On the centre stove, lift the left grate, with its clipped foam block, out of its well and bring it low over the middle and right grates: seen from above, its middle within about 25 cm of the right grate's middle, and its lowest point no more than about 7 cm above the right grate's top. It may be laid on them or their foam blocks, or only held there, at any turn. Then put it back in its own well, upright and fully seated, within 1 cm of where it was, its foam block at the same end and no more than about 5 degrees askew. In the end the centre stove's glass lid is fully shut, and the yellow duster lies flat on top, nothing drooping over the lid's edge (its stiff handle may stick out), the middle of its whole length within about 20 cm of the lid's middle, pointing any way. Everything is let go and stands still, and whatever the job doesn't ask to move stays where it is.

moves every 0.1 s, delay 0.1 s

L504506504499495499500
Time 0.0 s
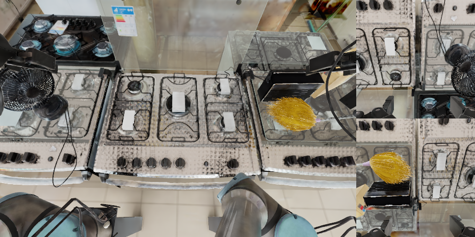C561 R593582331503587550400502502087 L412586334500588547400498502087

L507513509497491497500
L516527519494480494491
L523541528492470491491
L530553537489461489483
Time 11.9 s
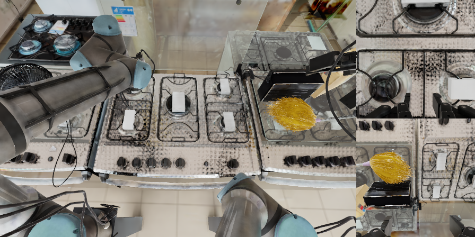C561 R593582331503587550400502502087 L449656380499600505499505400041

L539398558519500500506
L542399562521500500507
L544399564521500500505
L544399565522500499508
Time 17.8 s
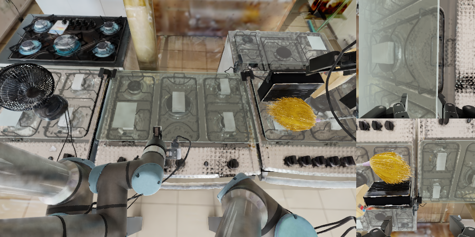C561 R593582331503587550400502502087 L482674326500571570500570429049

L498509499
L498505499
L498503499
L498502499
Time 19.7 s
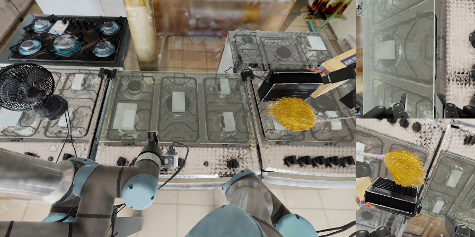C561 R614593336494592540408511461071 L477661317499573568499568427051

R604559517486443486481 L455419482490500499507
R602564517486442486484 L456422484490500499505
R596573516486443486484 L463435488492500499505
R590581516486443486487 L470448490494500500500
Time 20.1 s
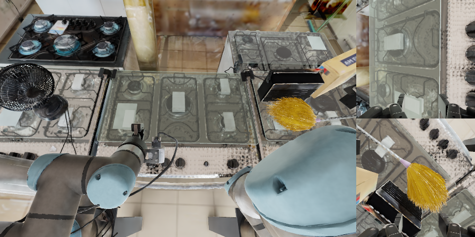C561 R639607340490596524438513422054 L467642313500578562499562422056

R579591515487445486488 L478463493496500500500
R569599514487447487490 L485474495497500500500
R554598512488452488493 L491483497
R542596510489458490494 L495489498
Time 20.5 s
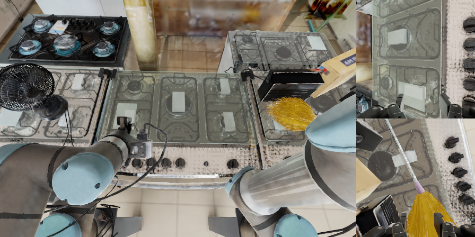C561 R658629343494599509480508402043 L462634311499580560499560420059

R529580507491467492500 L498494499
R520564505494475494500 L499496499
R512545503496483496500 L500497499
R507531502497488497500 L500498500
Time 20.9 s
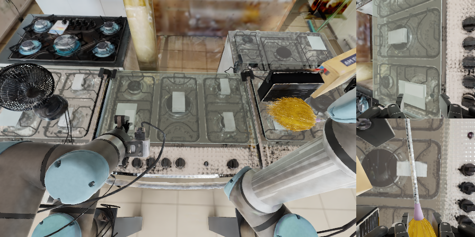C561 R665647345499600502507502400040 L461633311499581559499559419059

R504519501498493499500 L500498500
R502512501499496499500
R501507501
R500504500
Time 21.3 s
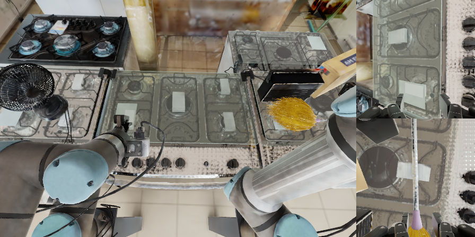C561 R666652345500600500513500401040 L461632311499581559499559419059

R500502500
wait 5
R500509501
R500517502
R500534503500499500500
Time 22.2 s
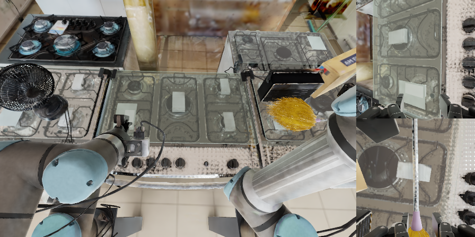C561 R666653345500600500513500401040 L461632311500581559499559419059

R500548505
R501555504
R500557504
R500549502
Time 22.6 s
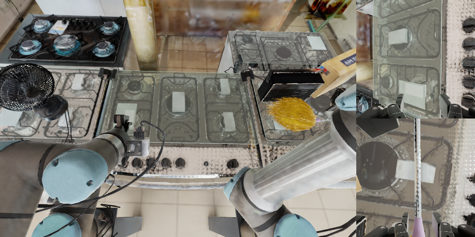C561 R666664346500600500514500401040 L461632311500581559499559419059

R500541501
R500530500500499500495
R500521500500499500495
R500513500500499500460
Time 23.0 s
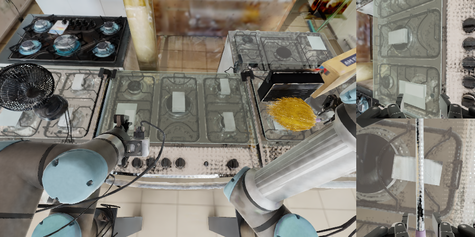C561 R666674347500600500515500401040 L461632311500581559499559419059

R500508500500500500460
R500504500500500500463
R500502500500500500464
R500501500500500500477
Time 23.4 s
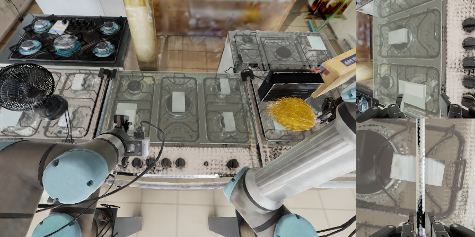C561 R666676347500600500515500401013 L461632311499581559499559419059

R500500500500500500486
R500500500500500500486
R500490498500500500486
R500480496
R496460492
R494442489
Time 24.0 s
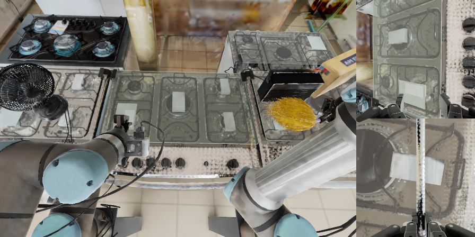C561 R665674346500600500515500401013 L461632311499581559499559419059

R475441488
R456445488
R430460491
R409474493
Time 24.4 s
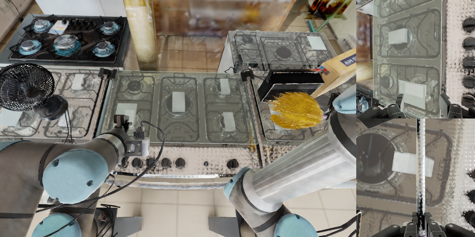C561 R659660344500600500515500401013 L461632311499581559499559419059

R395484495
R387490496
R384494499500501500490
R382496500
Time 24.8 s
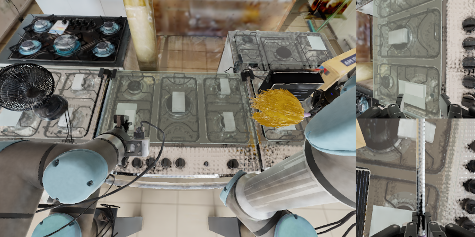C561 R633657343500600500515500401013 L461632311499581559499559419059

R381498503500503500490
R381498505500503500490
R381499508500504500490
R381500511500505500490
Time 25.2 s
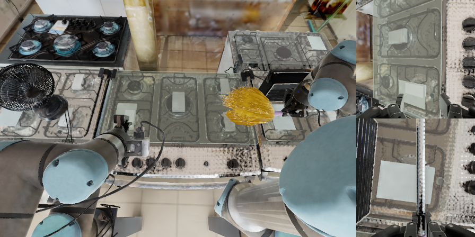C561 R605656345500600500513500401013 L461632311499581559499559419059

R381500512500505500490
R381500513500506500490
R381500514500506500490
R382500515500506500490
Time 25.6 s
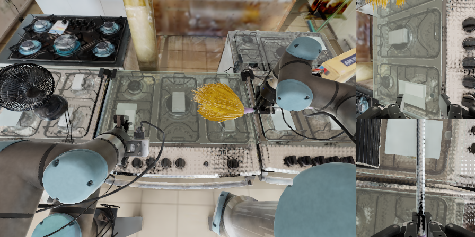C561 R576657348500600499509499400013 L461632311499581559499559419059

R382500516500506500490
R381500516501505500490
R382502516501505500490
R383503515501505500490
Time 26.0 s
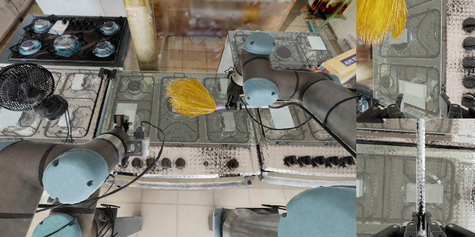C561 R548657352500600500504500400013 L461632311499581559499559419059

R397514513500505500490
R411524511500504500490
R438537508500503500490
R460547505
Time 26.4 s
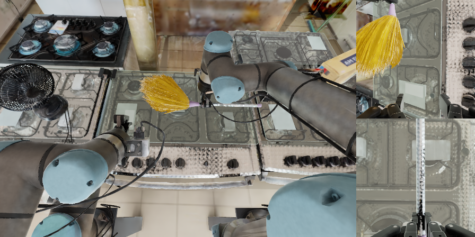C561 R524661356500600500500500400013 L461632311499581559499559419059

R478547503
R489543501
R495534500
R498525500
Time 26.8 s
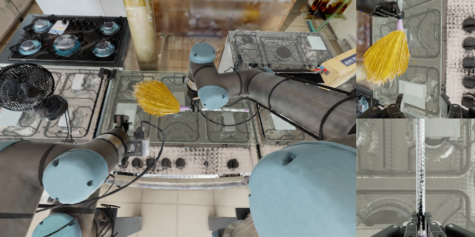C561 R519672356500600500500500400013 L461632311499581559499559419059

R499516500
R500509500
R500504500
hold
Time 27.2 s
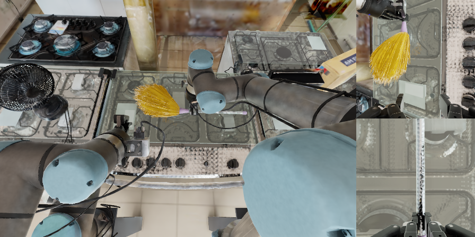C561 R518676356500600500499500400013 L461632311499581559499559419059

hold
hold
hold
hold
R500500501500500500532
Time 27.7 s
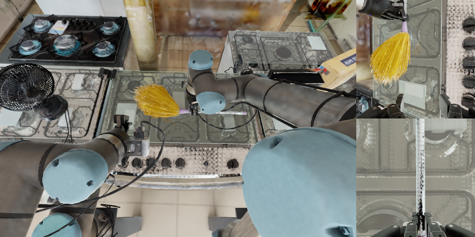C561 R518676356500600500499500400013 L461632311499581559499559419059

R500500500500500500532
R500500500500500500532
R500499500500500500532
R500493500500500500525
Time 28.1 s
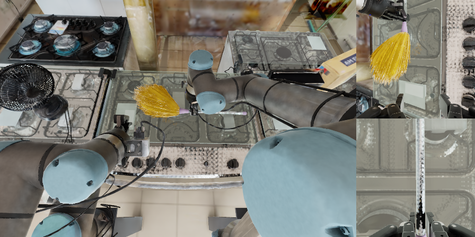C561 R518676356500600500499500400036 L461632311499581559499559419059

R500486501500500500509
R500470501
R500456501
R505440497501500500506
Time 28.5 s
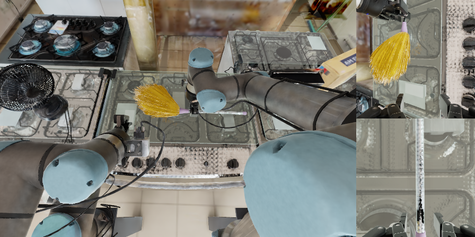C561 R518672356500600499499499400045 L461632311499581559499559419059

R510428494501500500506
R521423486500500500510
R531422480500500500510
R536429476500500500509
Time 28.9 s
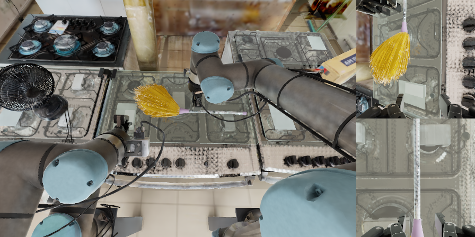C561 R521655354500600500499500400051 L461632311499581559499559419059

R538436475500500500507
R533450478500500500505
R527461482
R520473487
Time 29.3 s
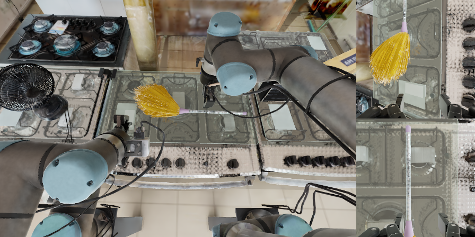C561 R530640349500600499499499400058 L461632311499581559499559419059

R514481491
R509488495
R505493497
R503496499
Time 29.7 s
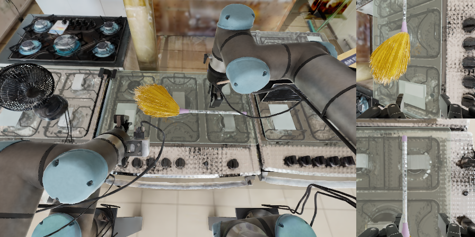C561 R533636346500600499499499400059 L461632311499581559499559419059

R502497500
R501498500
hold
hold
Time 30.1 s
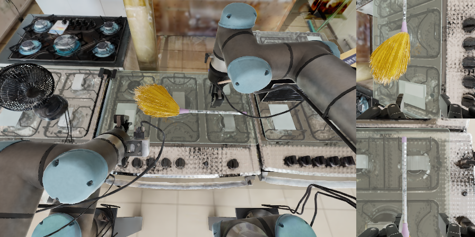C561 R533636346500600499499499400059 L461632311499581559499559419059

hold
hold
hold
hold
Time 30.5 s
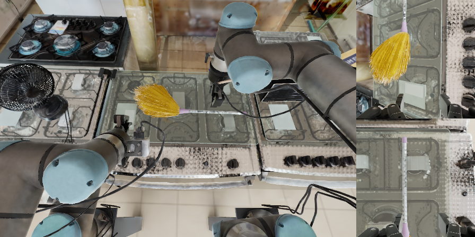C561 R533636346500600500499500400059 L461632311499581559499559419059

hold
hold
hold
hold
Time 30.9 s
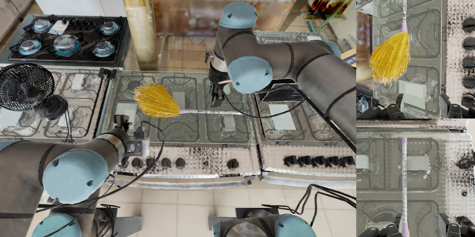C561 R533636346500600500499500400059 L461632311499581559499559419059

hold
hold
hold
hold
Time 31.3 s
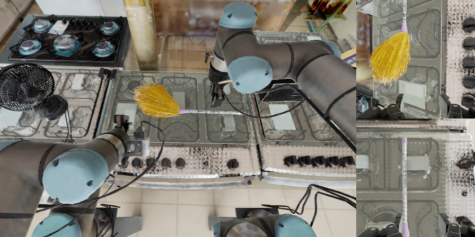C561 R533636346500600500499500400059 L461632311499581559499559419059

done
